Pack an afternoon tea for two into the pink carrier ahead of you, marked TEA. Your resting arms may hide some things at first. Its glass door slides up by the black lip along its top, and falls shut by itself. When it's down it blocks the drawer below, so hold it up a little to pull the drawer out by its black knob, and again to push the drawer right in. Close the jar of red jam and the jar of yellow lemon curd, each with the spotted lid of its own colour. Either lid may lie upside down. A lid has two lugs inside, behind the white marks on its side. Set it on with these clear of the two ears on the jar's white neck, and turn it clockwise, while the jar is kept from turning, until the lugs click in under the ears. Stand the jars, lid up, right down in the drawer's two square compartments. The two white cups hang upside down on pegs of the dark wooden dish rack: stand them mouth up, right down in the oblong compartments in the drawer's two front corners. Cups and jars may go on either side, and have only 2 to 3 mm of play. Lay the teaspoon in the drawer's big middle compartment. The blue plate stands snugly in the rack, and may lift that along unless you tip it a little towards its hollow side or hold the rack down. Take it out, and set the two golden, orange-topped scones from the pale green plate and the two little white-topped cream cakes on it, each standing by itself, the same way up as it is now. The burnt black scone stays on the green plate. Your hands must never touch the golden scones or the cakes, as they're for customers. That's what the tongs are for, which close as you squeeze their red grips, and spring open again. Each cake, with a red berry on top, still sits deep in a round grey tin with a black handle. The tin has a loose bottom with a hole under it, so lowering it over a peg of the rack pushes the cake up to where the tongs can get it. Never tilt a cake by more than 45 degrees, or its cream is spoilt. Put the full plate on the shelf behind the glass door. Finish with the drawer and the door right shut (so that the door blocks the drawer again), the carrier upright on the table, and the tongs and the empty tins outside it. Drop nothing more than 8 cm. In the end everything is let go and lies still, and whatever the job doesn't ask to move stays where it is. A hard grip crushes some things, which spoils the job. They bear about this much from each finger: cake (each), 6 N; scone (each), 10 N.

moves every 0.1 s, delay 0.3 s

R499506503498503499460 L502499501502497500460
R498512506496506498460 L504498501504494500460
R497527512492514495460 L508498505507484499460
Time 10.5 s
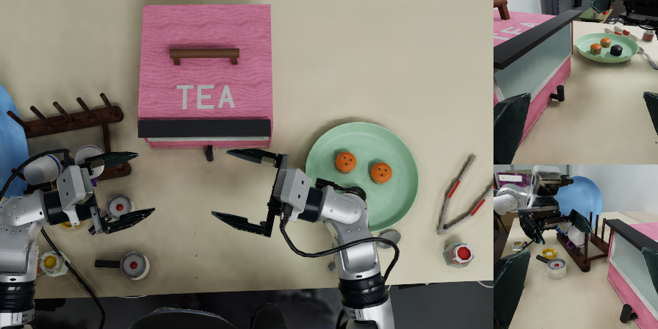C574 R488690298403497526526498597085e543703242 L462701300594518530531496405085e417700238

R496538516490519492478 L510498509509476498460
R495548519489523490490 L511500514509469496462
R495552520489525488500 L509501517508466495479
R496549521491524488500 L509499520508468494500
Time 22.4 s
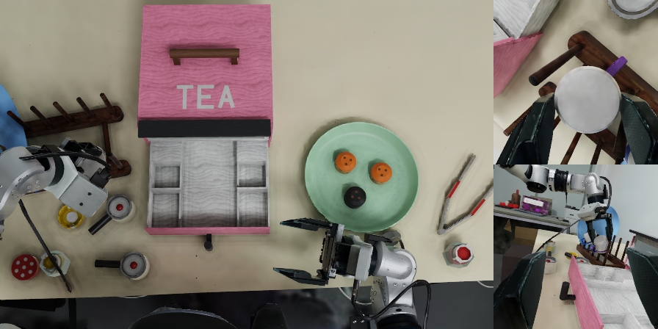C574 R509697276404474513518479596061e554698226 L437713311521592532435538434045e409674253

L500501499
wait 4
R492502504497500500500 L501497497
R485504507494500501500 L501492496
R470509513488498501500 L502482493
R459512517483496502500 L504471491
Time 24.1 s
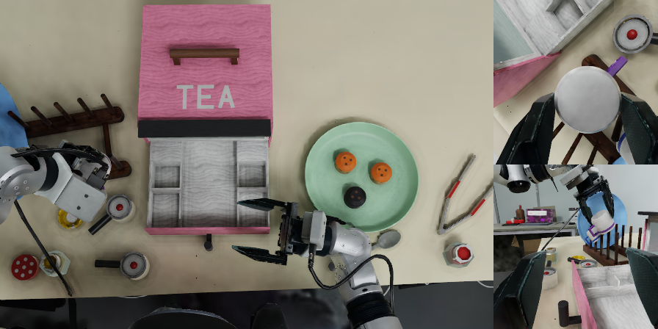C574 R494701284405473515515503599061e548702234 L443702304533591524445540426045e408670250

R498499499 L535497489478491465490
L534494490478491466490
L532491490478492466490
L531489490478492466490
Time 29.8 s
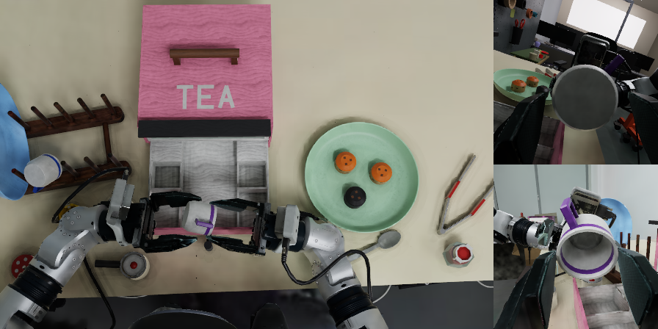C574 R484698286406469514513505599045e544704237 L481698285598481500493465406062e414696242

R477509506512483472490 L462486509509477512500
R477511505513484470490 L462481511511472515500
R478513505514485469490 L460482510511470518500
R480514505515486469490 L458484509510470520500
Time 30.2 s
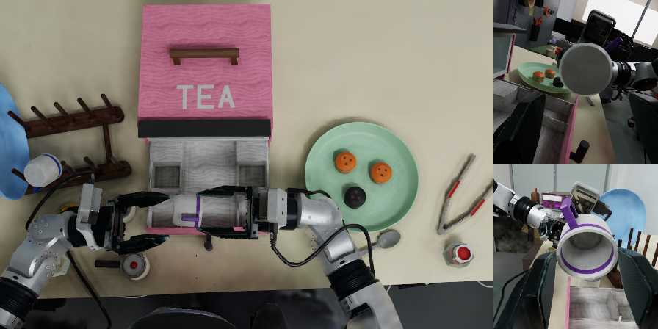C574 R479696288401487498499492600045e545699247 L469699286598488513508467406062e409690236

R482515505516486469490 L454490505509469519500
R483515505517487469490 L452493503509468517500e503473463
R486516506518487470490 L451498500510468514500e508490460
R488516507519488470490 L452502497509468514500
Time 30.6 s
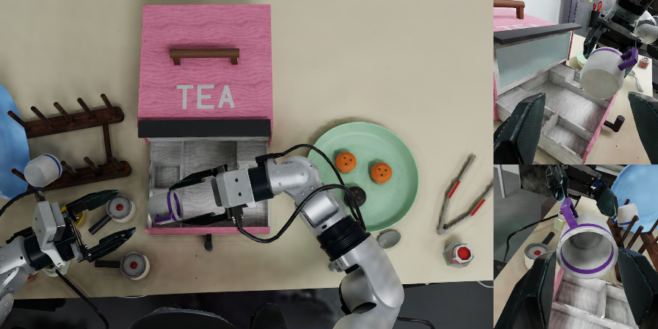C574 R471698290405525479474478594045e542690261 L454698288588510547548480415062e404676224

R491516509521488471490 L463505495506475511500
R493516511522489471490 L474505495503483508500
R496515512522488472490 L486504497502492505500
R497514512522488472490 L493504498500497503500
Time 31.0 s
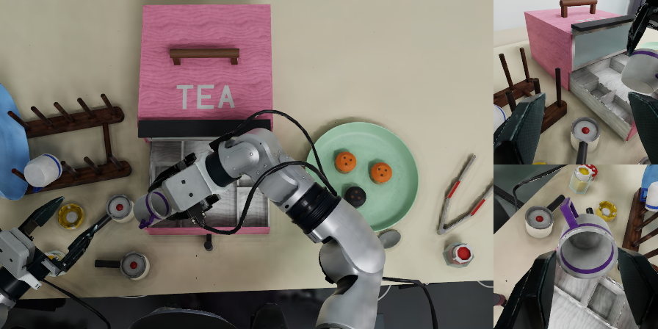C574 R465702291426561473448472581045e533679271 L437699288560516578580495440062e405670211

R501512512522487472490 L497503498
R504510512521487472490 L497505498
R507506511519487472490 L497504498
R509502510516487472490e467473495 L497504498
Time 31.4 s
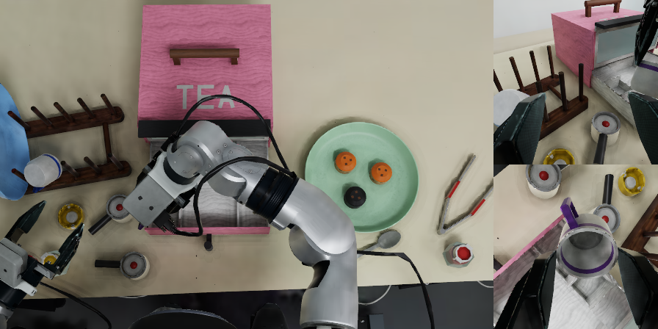C574 R462706293456588482425475562045e522670276 L433699288551516585586500448062e407671207

R510500509512491477490e475476495 L497503498
R510500507508495483490 L498502499
R507501505503499491490
R504498505502501496490
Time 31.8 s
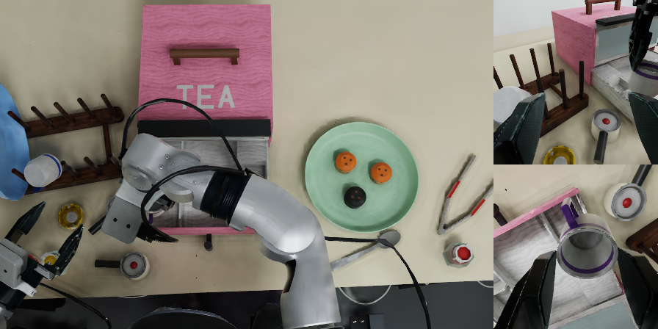C574 R463708294486599495410489543045e511663276 L432699288551517585586500449062e407670207

R502497506
R501497505
R501497505
R501497505
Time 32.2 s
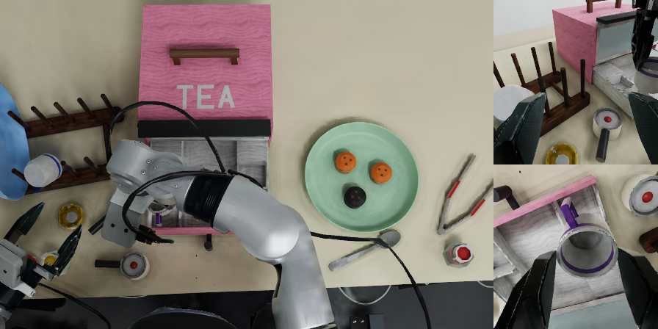C574 R465708295500600499407501537045e507659275 L432700287550517585586501449062e407670207

R501497504
R501498502
hold
hold
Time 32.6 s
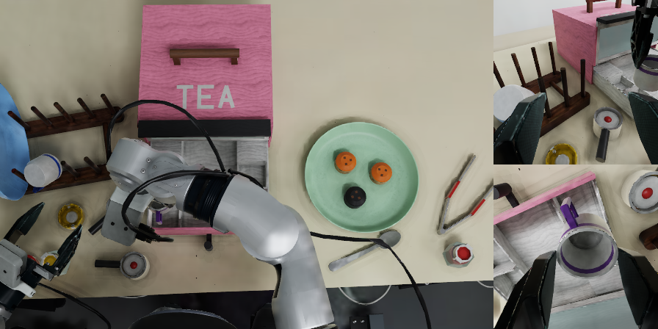C574 R465708296501600500408501538045e507659275 L432700287550517585586501449062e407670207

hold
R501502500
R501503498
R500506498
R501508498
R500510500e500497500
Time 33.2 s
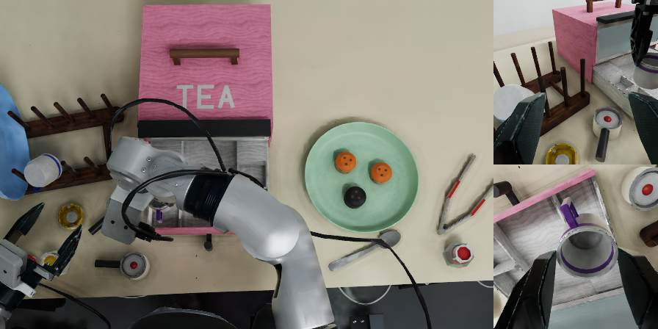C574 R465707296501600500408501539045e507659275 L432700287550517585586501449062e407670207

R500510499e499495499
R500509499
R500510499
R500509499
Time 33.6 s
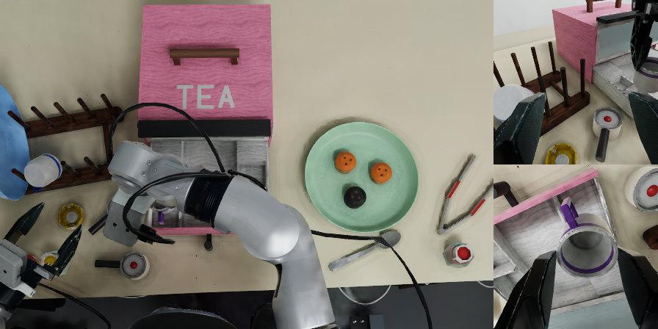C574 R466710296502600501408501539045e507659275 L432700287550517585586501449062e407670207

R499510499
R499509499
R500509500
R500510500
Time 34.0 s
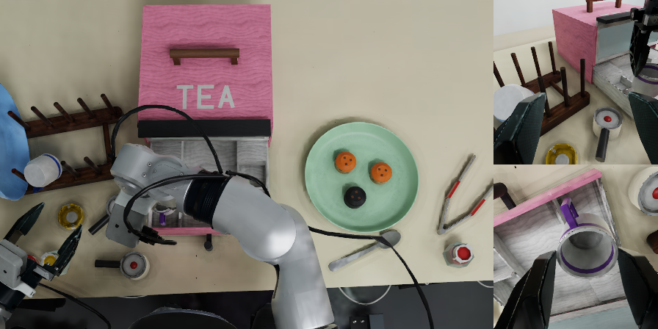C574 R466712296502600501408501539045e507659275 L432700287550517585586501449062e407670207

R500511499e497499499
R499507500e497497499
R500507499
R499508499
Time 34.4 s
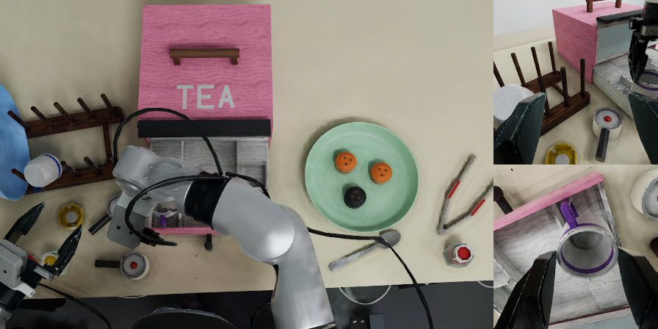C574 R466715296501600501408501539045e506660275 L432700287550517585586501449062e407670207

R499508499
R499509499
R499510500
R500509500
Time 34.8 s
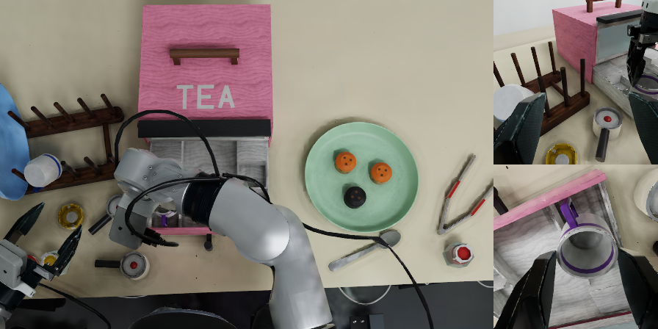C574 R466717296502600501408501539045e506660274 L432700287550517585586501449062e407670207

R500509500
R500509500
R500507500
R500504500
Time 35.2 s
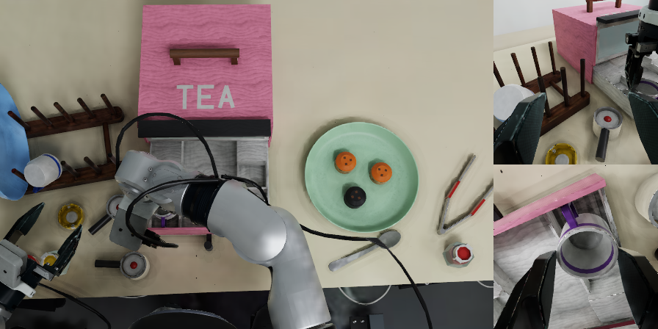C574 R465720295501600500408501539045e505661274 L432700287550517585586501449062e407670207

R500502500
R500502500
R500502500
R500502500
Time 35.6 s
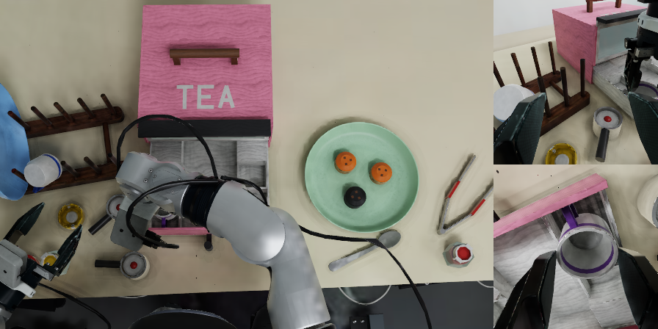C574 R465721295501600500408501539045e505662274 L432700287550517585586501449062e407670207

hold
hold
hold
hold
R500500499499501500514 L504501506501502504500
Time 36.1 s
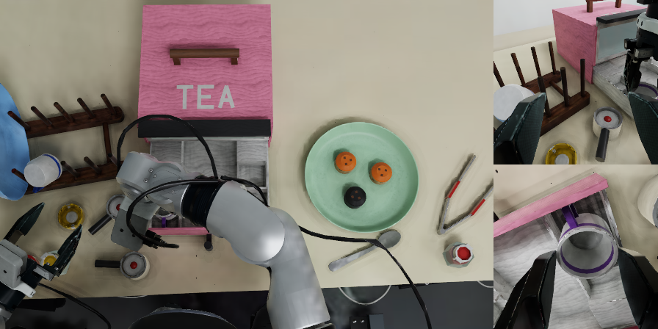C574 R465721295501600500408501539045e505662274 L432700287550517585586501449062e407670207

R500500500499501500514 L509503513501505508500
R500500500500501500512 L515508526499510518500
L519514535497513526500
R500495499 L512516537494513531500
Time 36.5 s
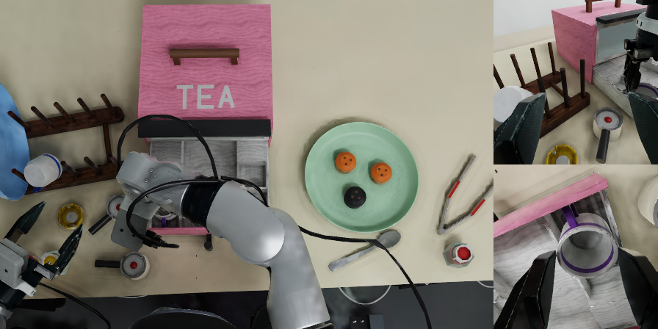C574 R465722296501600500408501539051e505662274 L433700288551518584585503447062e406670209

R501490499 L503518534491510533500
R500482499498501502500 L492517526489506531500
R499476498496503503500 L485515519488504529500
R498478494490509507505 L480515510486502526500
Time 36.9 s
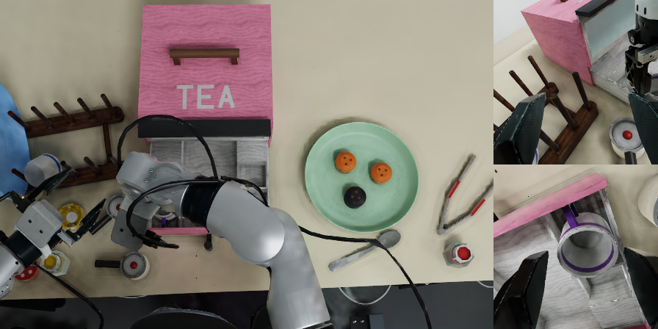C574 R465721296501600501408501539057e505662274 L440702300558535574569527433062e403668223

R498483490484514511505 L479512506486501525500
R498488488478520515500 L477510501485499524500
R498491486475522517500 L475506499486498525500
R500491486472523518500 L475504496486497525500
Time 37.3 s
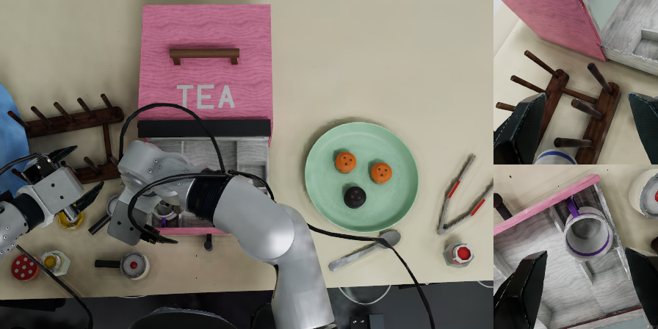C574 R466714295496600494411499546060e508659275 L438705307547560564551540424062e403662234

R501489486472522518500 L475501494485496525500
R503488488472521520500e530511501 L474499493486493524500
R505487490473520521500 L473497493486491524500
R510487493473520523500 L474497491488488522500
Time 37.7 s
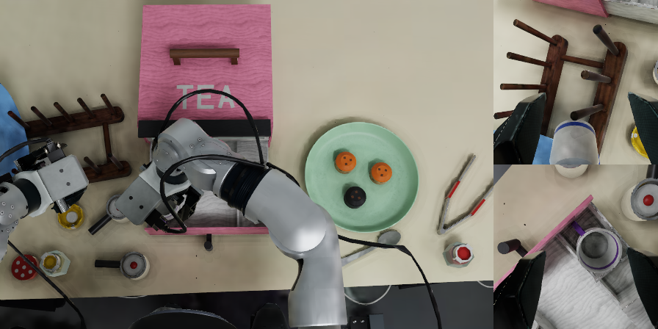C574 R467713291472591471428500569061e517663276 L432706308528580553539541418062e404662239

R513487493474519524500 L476495492490486521500
R517484496476519526500 L478497491492485518500
R519483496478519527500 L480497493495485516500
R525484496480520528500 L484498495497487512500
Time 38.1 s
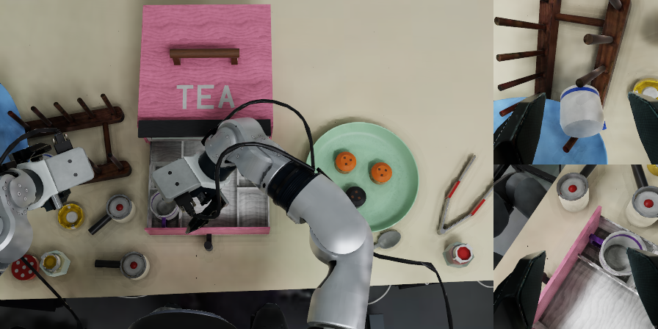C574 R472711288442568456449511585061e529669274 L426705305501591541534538414062e406664246

R529484495482520529500 L488497498499491509500
R536485491484522529500 L492496500500494506500
R541485488486524528500 L494495502502497503500
R546487483487526524500 L497495503503498501500
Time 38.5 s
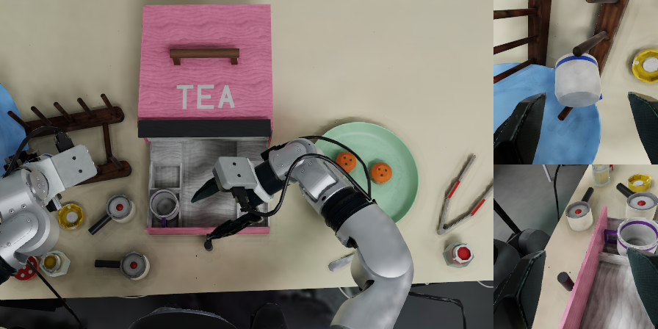C574 R480710287417539460466522591061e542677268 L421706303482593533539538416062e408663251

R547489480488527521500 L498494504503499501500
R547495475488528515500 L498492506504499501500
R545501473487528511500 L499492505503500501500
R533502479490522506500 L499495503
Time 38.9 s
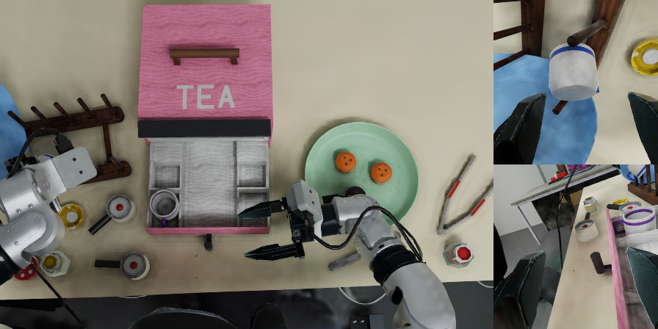C574 R498709280401503489490537592061e557683248 L420707302476592530541537417062e409663253

R522501485493516503500 L499496502
R510499493497508502500 L499498501
R504499497499504501500
hold
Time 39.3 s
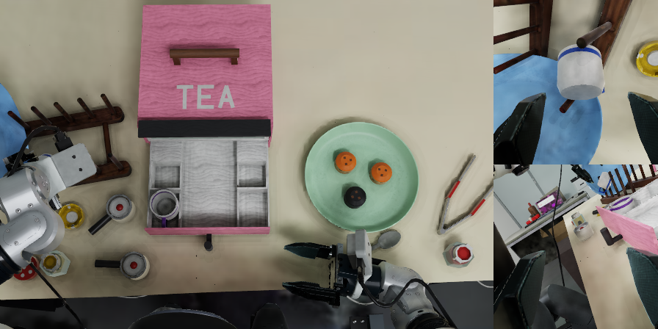C574 R513711270402493520514551585061e564680232 L420705303476592532540539417062e409663253

hold
hold
hold
hold
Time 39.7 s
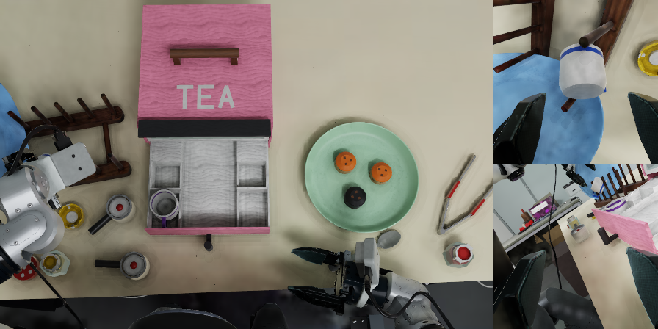C574 R515711269403493525517552584061e565679230 L420705303476591532541540418062e409663253

hold
hold
hold
hold
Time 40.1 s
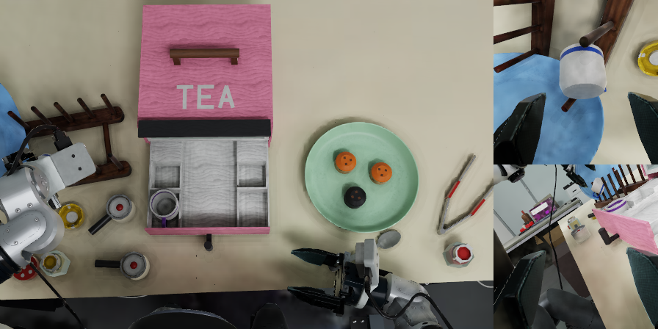C574 R515711269404492525517552583061e565679229 L420705303476591532541540418062e409663253

L498505502501499500500
L496510504
L494515508503499501500
L494518510503500501500
L495518509503500501500
L496514508
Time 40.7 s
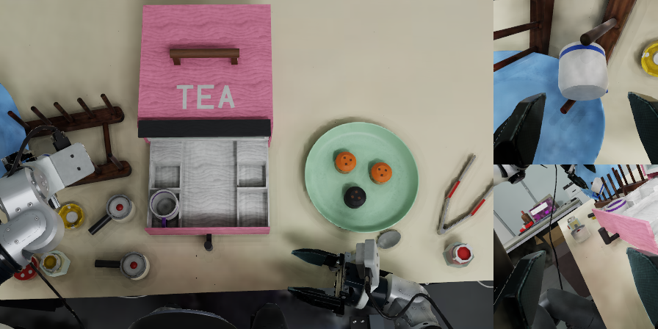C574 R515711269404492525518552583061e565679229 L418707304474591533541541419062e409664253

L499509505
L500505503501499500500
L501503501500499500460
L501502500500500500460
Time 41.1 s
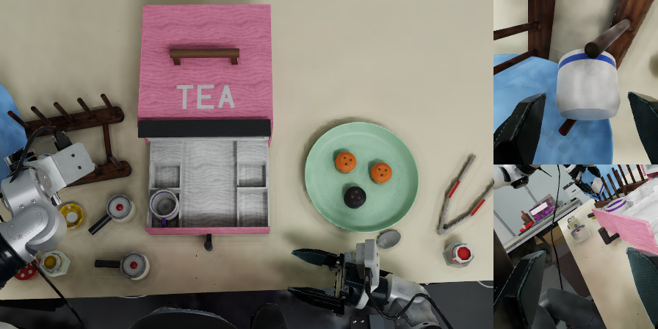C574 R515711269404492525518552583061e565679229 L416713306472590535541544420062e409668253

L501501500500500500460
L501501501500500499460
L501501501500500500460
L501501500500501500460
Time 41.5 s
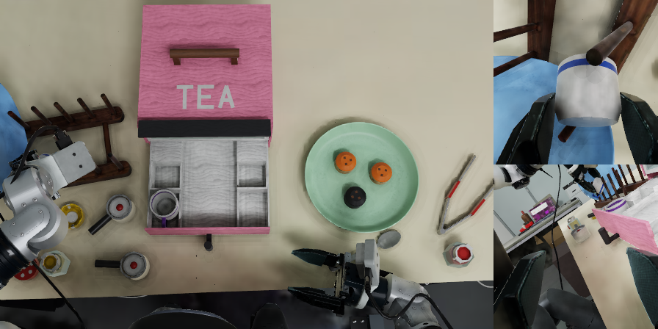C574 R515711269404492525518552583061e565679229 L416714307472589535541544420045e409669254

hold
hold
hold
hold
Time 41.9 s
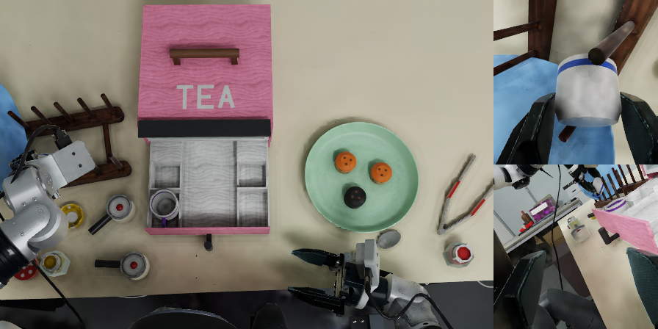C574 R515711269404492525518552583061e565679229 L416714307472589535542544421045e409669254

R498498505502498499500 L502496498
R495497509504496497500 L503492497
R487495520510493493500 L503482494
R481495528515490490500 L502474492
R478495534518490491500 L503470490500500499490
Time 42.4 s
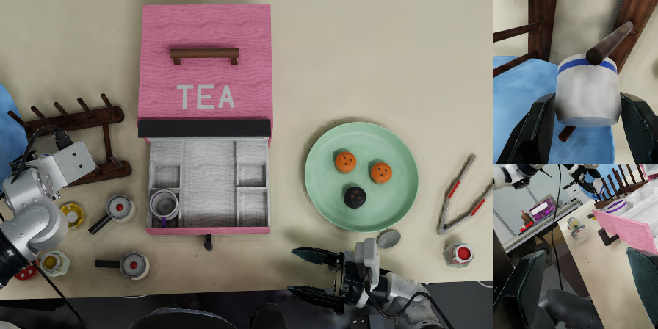C574 R514710270403492524517551584061e565679231 L417713307472589535541544420045e409668254

R478497536518492492500 L504470489
R483499530514495494500 L517474492501506495490
R489499524511497495500 L530478495502512492490
R495499513506499497500 L550488498503520487490
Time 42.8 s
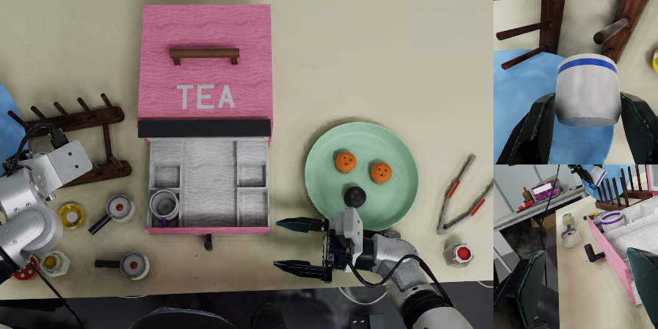C574 R508708280401498513511534594061e563680238 L418704305473589536540544420045e409663252

R498498507503500499500 L563493501504525484490
R499498504 L571501502506529481490
R499497503 L572505502507530480490
R499497503 L571506499508530478490
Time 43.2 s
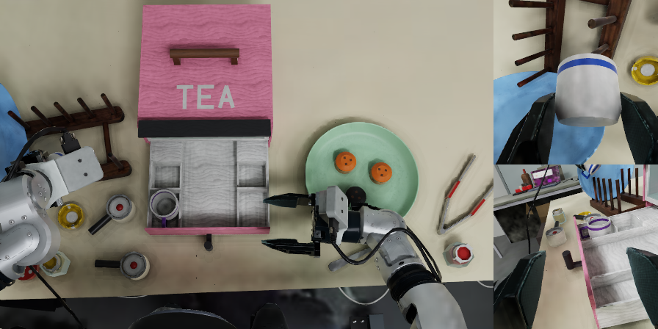C574 R504708287400502508509523597061e560683244 L429698303489591541531542415045e408661251

R499497503 L570505498510530477490
R499498502 L567504494511529476490
R499498502 L566503491513528475490
L564503486514526475490
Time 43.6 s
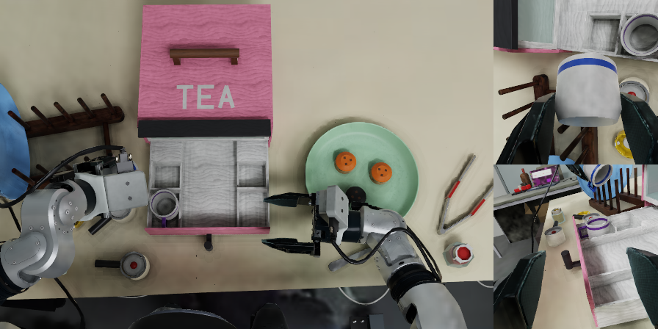C574 R504708287400503509509523597061e560683244 L454702301527586543510542410045e409671253

L561504482514525474490
L551507481513520478490
L544510479511517482490
L530509484508511488490
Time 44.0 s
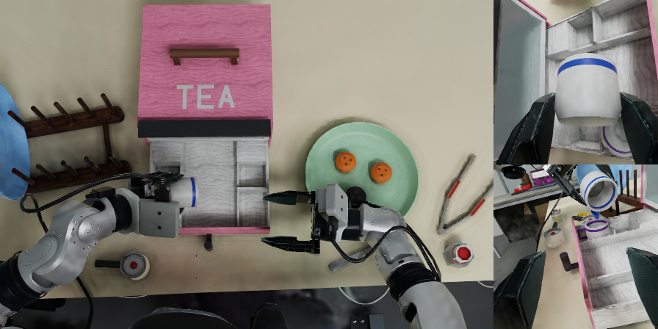C574 R504707288400502509509522597061e560683245 L477705296565566536496551414045e411684250

L519508488505508493490
L509504493502504497490
L505502495
L503500496
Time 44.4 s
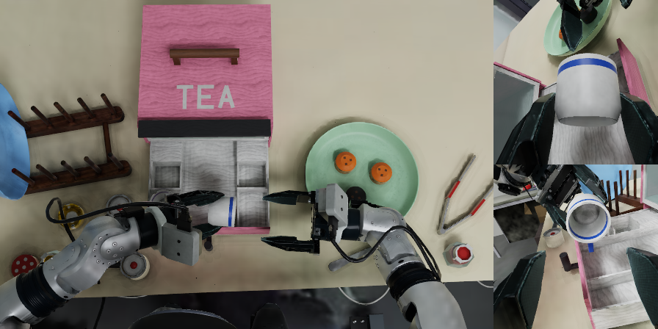C574 R504707288400502509509522597061e560683245 L490708290583547530494561421045e414693247

L503500496
L503500496
L503500497
L502500497
